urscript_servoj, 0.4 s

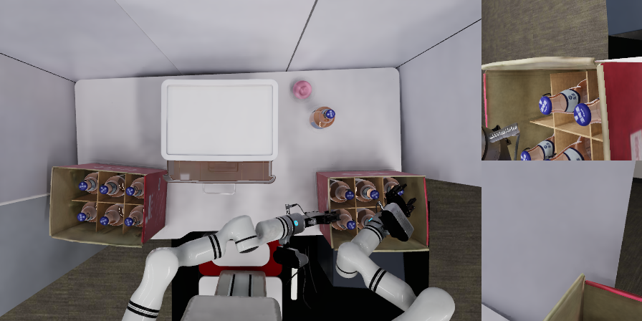R joints 28 64 -153 -109 12 91 132, 344 -522 251, 44 -69 -58, -84 -55 1, 45. L joints -93 -115 151 54 -100 -21 114, 289 -290 260, 5 -77 -64, -3 64 -77, 18. Camera 483 -62 1400, -2 3 -100, -2 -100 -3
servoj([0.4973, 1.1091, -2.6726, -1.8953, 0.2134, 1.5895, 2.3112]) # right
rq_move(71) # right
servoj([-1.6216, -2.0070, 2.6424, 0.9463, -1.7459, -0.3691, 1.9857]) # left
rq_move(180) # left

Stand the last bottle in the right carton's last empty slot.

servoj([0.5170, 1.0429, -2.6342, -1.9695, 0.2713, 1.6197, 2.2891]) # right
rq_move(70) # right
servoj([-1.6227, -2.0057, 2.6437, 0.9448, -1.7483, -0.3773, 1.9844]) # left
rq_move(255) # left
